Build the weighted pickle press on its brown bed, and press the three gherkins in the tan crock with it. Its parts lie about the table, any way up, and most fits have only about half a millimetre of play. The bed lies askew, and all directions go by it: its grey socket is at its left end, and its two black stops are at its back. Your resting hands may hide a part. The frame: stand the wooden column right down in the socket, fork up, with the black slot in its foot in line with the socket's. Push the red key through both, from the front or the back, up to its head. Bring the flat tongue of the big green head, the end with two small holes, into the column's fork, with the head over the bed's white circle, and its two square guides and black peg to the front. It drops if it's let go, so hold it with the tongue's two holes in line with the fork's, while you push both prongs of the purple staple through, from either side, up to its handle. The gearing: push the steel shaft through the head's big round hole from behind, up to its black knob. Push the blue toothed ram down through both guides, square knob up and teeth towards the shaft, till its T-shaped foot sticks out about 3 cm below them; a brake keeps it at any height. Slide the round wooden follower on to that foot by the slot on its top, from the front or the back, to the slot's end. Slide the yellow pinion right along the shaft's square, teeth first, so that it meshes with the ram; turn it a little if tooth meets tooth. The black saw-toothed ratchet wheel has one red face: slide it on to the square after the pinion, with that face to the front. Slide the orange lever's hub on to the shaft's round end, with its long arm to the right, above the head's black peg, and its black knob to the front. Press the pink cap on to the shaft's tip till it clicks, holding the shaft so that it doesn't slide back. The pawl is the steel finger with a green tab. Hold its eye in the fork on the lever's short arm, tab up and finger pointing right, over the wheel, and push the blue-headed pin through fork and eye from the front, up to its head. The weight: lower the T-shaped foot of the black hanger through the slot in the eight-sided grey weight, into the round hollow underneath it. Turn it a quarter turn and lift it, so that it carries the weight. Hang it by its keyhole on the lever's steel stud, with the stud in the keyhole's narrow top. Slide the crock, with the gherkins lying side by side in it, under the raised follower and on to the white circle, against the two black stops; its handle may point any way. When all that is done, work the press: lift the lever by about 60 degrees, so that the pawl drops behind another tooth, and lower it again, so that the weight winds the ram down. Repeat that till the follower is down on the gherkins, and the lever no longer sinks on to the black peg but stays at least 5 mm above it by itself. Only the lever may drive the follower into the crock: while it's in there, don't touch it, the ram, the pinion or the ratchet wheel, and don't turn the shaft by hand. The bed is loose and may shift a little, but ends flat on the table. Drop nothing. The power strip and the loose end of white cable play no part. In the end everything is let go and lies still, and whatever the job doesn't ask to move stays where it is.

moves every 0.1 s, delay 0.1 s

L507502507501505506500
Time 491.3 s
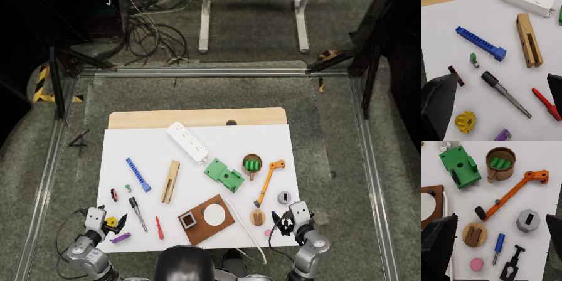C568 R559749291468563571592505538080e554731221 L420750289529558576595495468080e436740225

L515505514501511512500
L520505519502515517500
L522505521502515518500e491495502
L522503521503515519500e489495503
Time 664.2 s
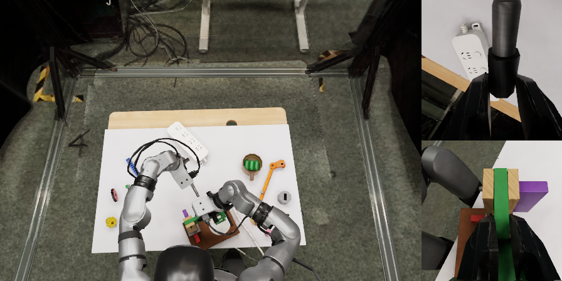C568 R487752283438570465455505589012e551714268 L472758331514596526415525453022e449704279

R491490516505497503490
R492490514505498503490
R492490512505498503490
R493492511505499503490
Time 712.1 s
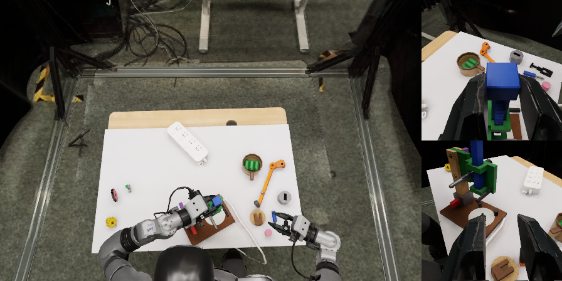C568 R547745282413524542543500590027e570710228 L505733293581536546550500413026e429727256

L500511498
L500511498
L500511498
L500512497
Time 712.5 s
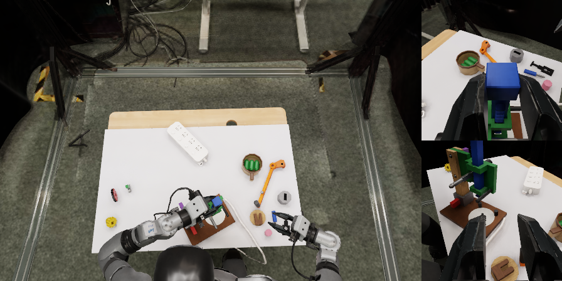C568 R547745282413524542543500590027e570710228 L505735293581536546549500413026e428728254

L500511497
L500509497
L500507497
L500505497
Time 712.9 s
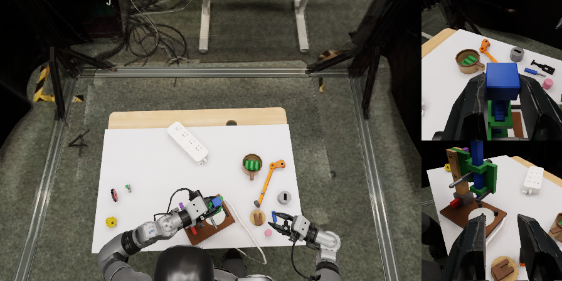C568 R547745282413524542543500590027e570710228 L505736293581536546549501413026e428729253

L500505497
L500505497
L500505497
L500505497
L500505497
L500504498
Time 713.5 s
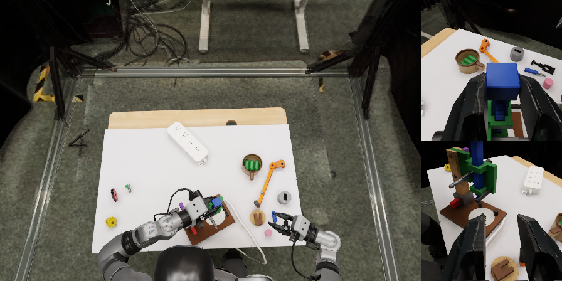C568 R547745282413524542543500590027e570710228 L505737293581536546549501413026e428729253

L500503498
L500503498
L500503498
L500503498
L500503498
L500503498
L500503498
R499509501496507498500 L500503498499501501520
R498517501493514496500 L500502498500501501520
R495524500490517494500 L500491499500501500517
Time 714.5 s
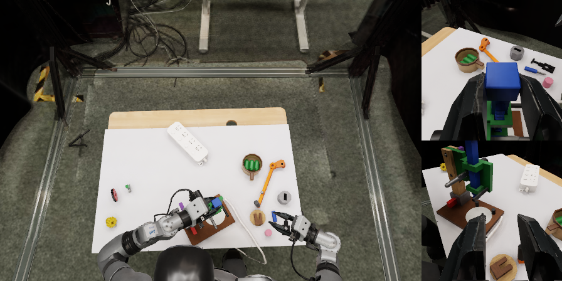C568 R548748282417528549551502586027e571709227 L505739292580538545549500413042e428728253

R493524501490517494500 L500475501
R493524501489517494505 L486474497
R493525500489517495505 L472480493501500497500
R494517499493511497500 L476486494501500497500
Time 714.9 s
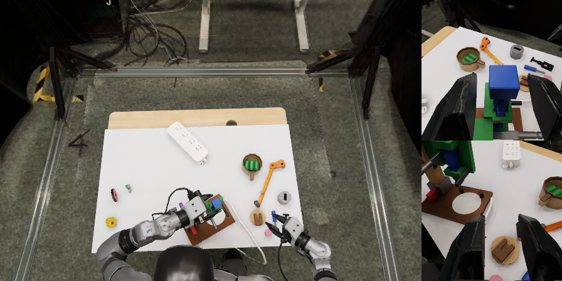C568 R547756283433541561570507571032e571705223 L499735292579540546550501414044e425726252

R495516499493510497500 L479488494503501494500
R496518499492512496500 L474494494503501494500
R495517498492510496500 L473498497504500496500
R494519497492512496506 L474492498507501495500
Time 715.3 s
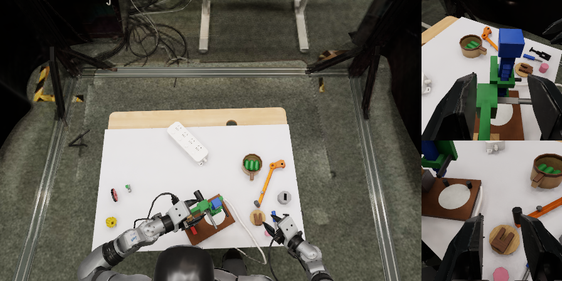C568 R546761283444549567580509560032e571704222 L490737288580539546550497414044e416721241

R495522497491514495506 L471494497507501495500
R494517496492510497500 L475496500506500497500
R493518496492510496500 L476493501508501496500
R494519498492512496500 L471496499507501496500
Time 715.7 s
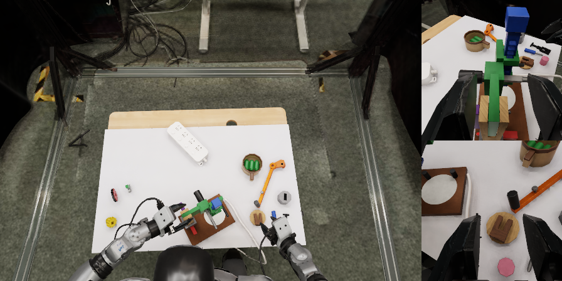C568 R546767283458558570588508547037e571705222 L481738286582534546550497413044e412716230

R493517498493511497500 L472499499505500497500
R493516497493510497500 L472495501507500497500
R495516497492511496500 L469498500506500497500
R494517498492511497500 L465502498505500498500
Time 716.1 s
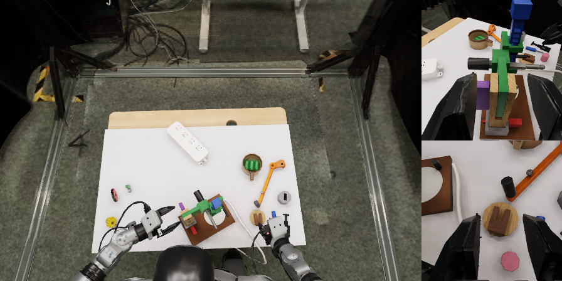C568 R546773283472565570594505533037e570708222 L471741283583532547550496414044e411713223

R494518497492512497500e493517497 L464501499506500498500
R494518496492512497500e492518497 L463501498506500498500
R494515497493511497500 L464502497505500498500
R496508500496507497500 L475499499505500499500e504506491
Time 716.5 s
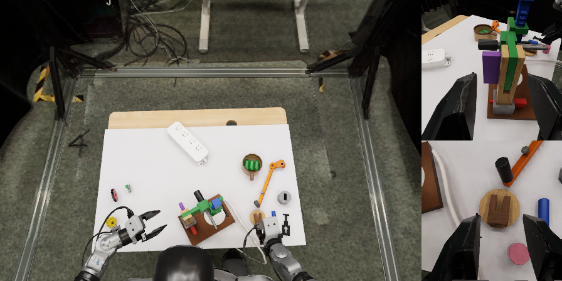C568 R546779282486573567598502518037e568713222 L458744281583529547550497414044e412712217

R494509502497505499500 L479499499504500499500e504507493
R494510503497503500500 L481500499503500499500
R494511503497502501500 L480501499
R496511501497502500500 L483500499
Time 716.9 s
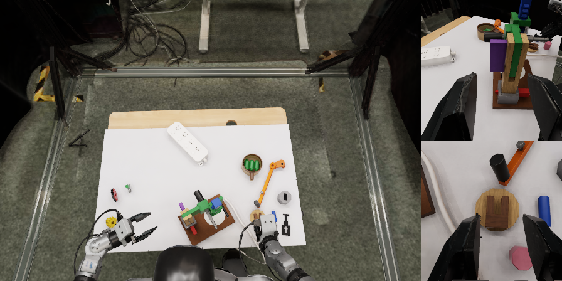C568 R545782284491575566599501512037e567716223 L452745280584527547550498413044e413714215

R495509501 L486498500503499499500
R495507501499501500500 L489497501503499499500
R496506501 L490496501503499498500
R495506501499501500500 L490496501503499498500
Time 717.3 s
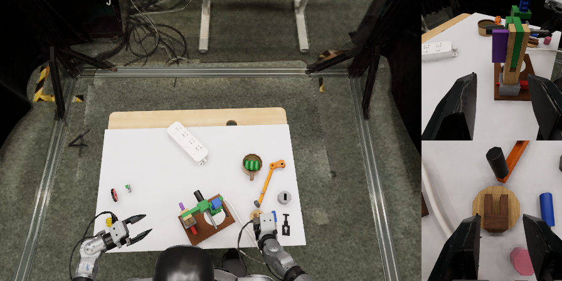C568 R545784285494576565600501509037e566718224 L449747279584527547549498413044e414715215

R495505502 L490496502503498498500
R495505501 L490496502
R495503501 L493495502
R495501500 L495494502
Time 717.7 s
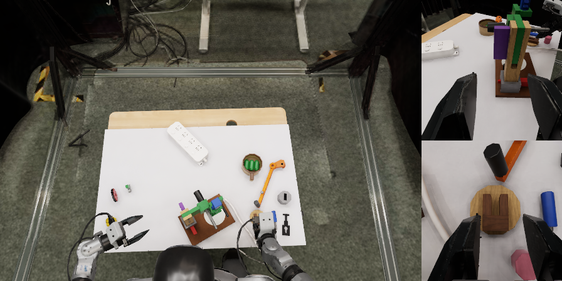C568 R546786285495577564600500507037e565720225 L446747278584526548550498413044e414715215

R494500500 L497494503
R494500500 L497494503
R494500500 L498494503
R494500500 L498494502
R494500500 L498494502
R494500500 L498494502
R495500500 L498494502
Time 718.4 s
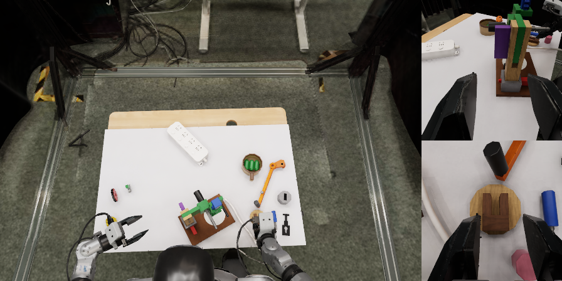C568 R545786285495577564600500507037e565720225 L446747278584526548550498413044e414715215

R496499501 L498494502
R497499501 L499495502
R498499501 L499497501
R498499501
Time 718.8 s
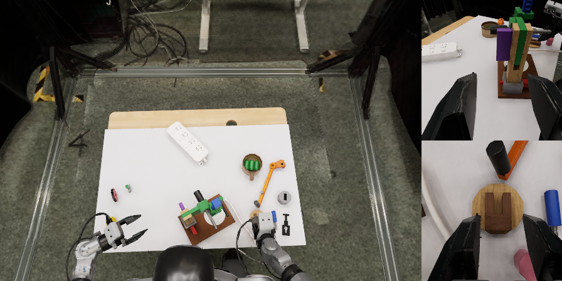C568 R545786285495577564600501508037e565720225 L446746279584525549551499414044e414715214

R498499501
R498499501
R498499501
R498499500
hold
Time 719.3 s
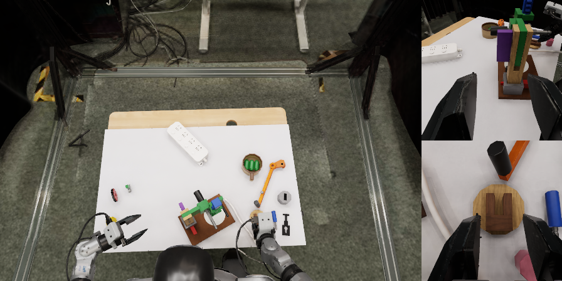C568 R544786285494576564600501508037e565720225 L446746279584524549551500414044e414715214

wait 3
R500502502
R500504504
R501506505
R502507504
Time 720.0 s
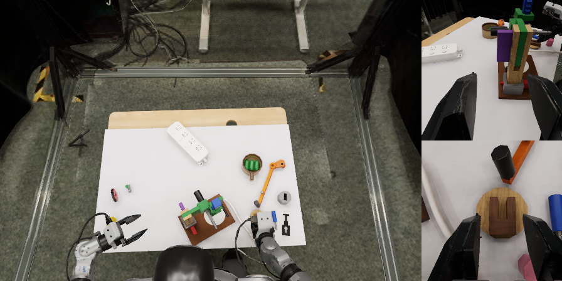C568 R543787287494576565600501508037e564721226 L446746279584524549551500414044e414715214

R502508504
R502508504
R502508504
R502508505
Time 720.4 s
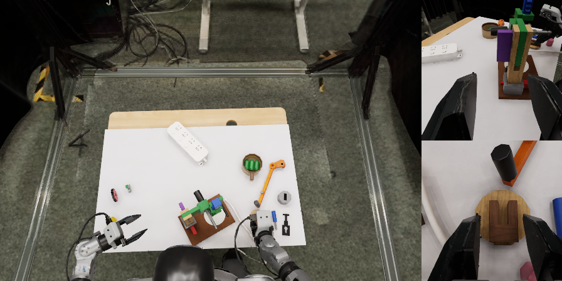C568 R543789288494576564600501508037e563723227 L446746279584524549551500414044e414715214

R502507506
R503508505
R503507505
R502505503
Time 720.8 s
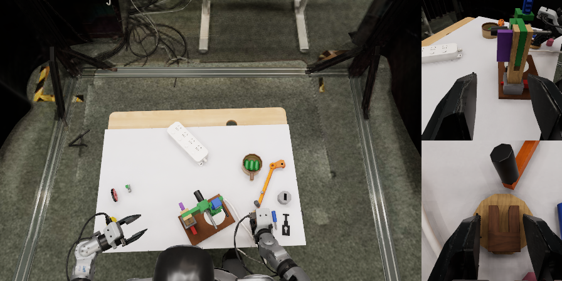C568 R543791290494576564600501508037e562725229 L446746279584524549551500414044e414715214

R502502502
R502501501500501500462
R501501501500501500462
R501500501500501500473
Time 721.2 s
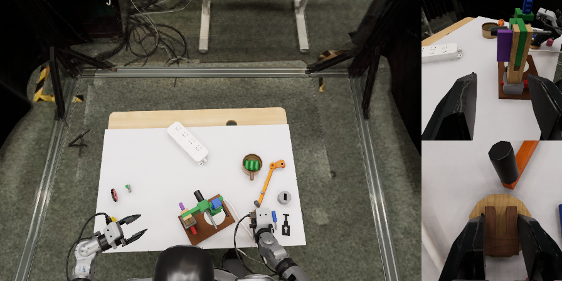C568 R543792290494576564600501508028e562725229 L446746279584525549551500414044e414715215

R501500501500501500473
R501500501500501500473
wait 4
R500490502 L512493507502505501500
R499480502500499501490 L523486514504510501500
R498475503 L528484515504512501500
R493471509503496504490 L528486513504511503528
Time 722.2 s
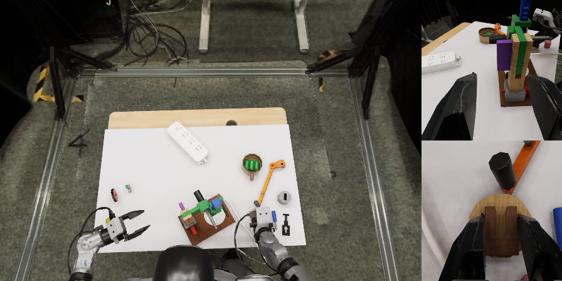C568 R544787291494576564600500510028e563722229 L451741283588523543543505410044e413715219

R486467514506492506490 L529486513505510504528
R485465517507490507490 L529486514506510505516
R482466518508489508490 L530486515507509506511
R481466519508488508490 L531486516508508507509
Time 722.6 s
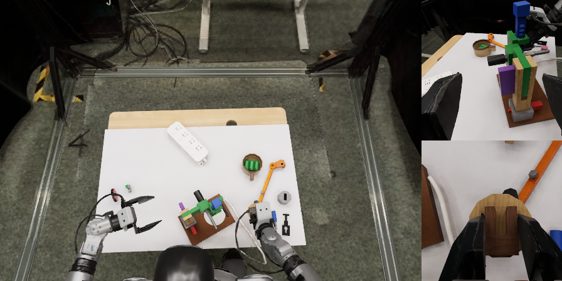C568 R539777295482571568598506520028e567718230 L460735289591523535532514406075e412716228

R483469518508489507490 L528488514507507507506
R483469518508488506490 L528488515508505507500
R482469517509487507490 L529487517509504507500
R483470516508488506490e502497505 L527486516509503506500
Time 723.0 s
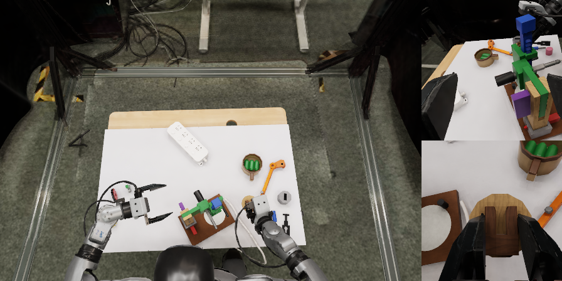C568 R532768300466564569593511535028e568715233 L470728296591526531524526407080e413716236

R482468516509487506490 L529494514507501504500
R479465517510486506490 L531500513505500503500e514514523
R484470514509488504490 L527502510504500503500
R483470513509487503490 L514502506503500503500
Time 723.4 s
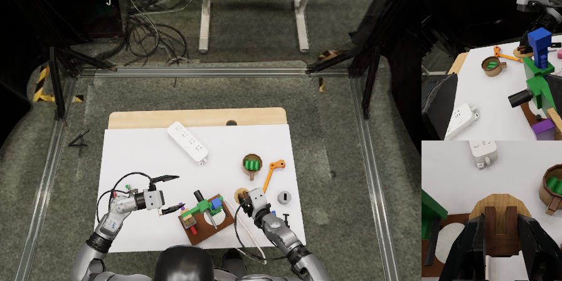C568 R525758305450554568585516550028e568714236 L480726301591527531522532408080e415719244

R481467514510485503490 L504501503502500503500
R484472512509488503490 L503499502
R483473510509488503490 L503498502
R481471511510486502490 L502498502
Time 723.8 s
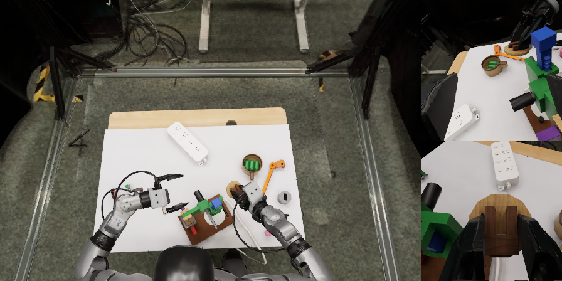C568 R518750307438547563576515564028e568713240 L480727301591529531521533408080e417720245

R484473511509488502490 L502497502
R482475508508487502490 L502497502
R479474506509486502490 L502497502
R482478506508489501490 L502497502
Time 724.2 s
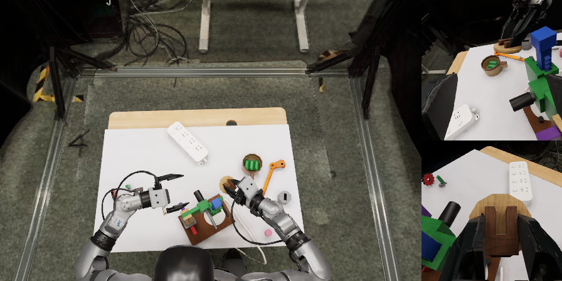C568 R510740310426537555563510577028e567713244 L480727301591529531521533408080e417720245

R481479503508488500490 L502497502
R476476501509485501490 L502497502
R480480502508488501490 L501499501
R480483499507488500490
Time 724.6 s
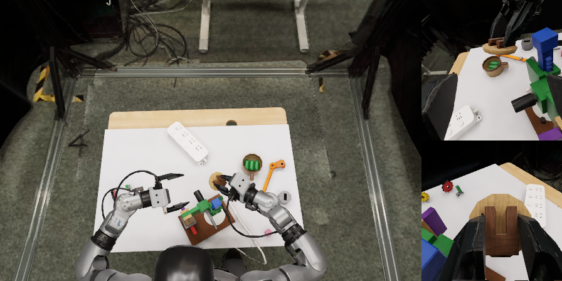C568 R502734310417532545549504587028e565713249 L481727302590529531521534408080e417720246

R479482498507488499490
R477480497508488500490
R481487495506490500490e493505509
R483490493505492500490
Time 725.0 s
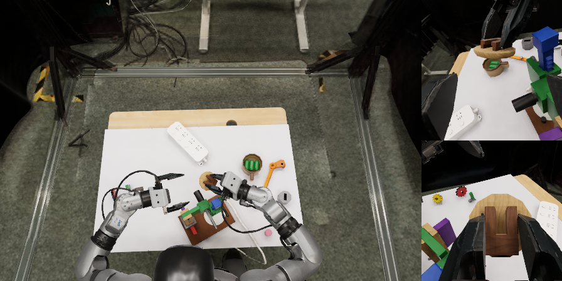C568 R495730308411529535537499593028e563713253 L481727302590529532521534408080e417720246

R486489495506494500490
R490488497506495499490
R491489498505496500490
R492491498504496500490
